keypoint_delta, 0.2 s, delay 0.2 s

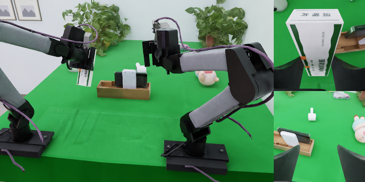R 89 342 900, -7 13 99, 99 -9 9, 86. L -235 415 975, 18 48 86, 97 6 -24, 57. Camera 584, 0 49 87, 100 1 0

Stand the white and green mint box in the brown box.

R555507488458516471461525510 L545503475453422541531430515
